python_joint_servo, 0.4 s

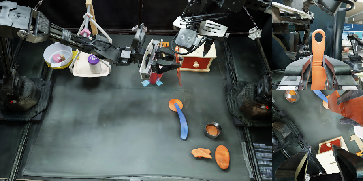R joints -15 -8 1 5 105 -72, 54 -191 281, -12 -14 -98, 50 85 -18, 39. L joints 10 20 16 29 -58 -25, 9 -127 281, -27 -93 25, -96 28 4, 19. Camera -427 -3 812, 52 1 -85, 3 -100 0
right.servo_j([-0.256, -0.137, 0.009, 0.095, 1.840, -1.258])
right.gripper.move(0.039)
left.servo_j([0.170, 0.354, 0.285, 0.502, -1.005, -0.439])
left.gripper.move(0.019)

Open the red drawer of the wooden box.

right.servo_j([-0.195, -0.096, 0.135, -0.088, 1.764, -1.317])
right.gripper.move(0.040)
left.servo_j([0.132, 0.169, 0.449, 0.245, -0.884, -0.220])
left.gripper.move(0.000)
